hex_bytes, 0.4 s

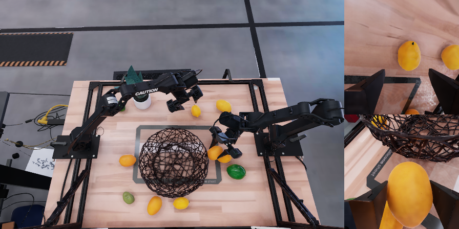R 196 939 239, -55 66 -51, -51 22 83, 53. L 82 918 477, 40 91 1, 86 -38 34, 64. Camera 1014, -1 91 42, 100 1 0

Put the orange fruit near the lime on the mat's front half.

7A7782A5297E82A680D6B80580880E7FB8097E0354
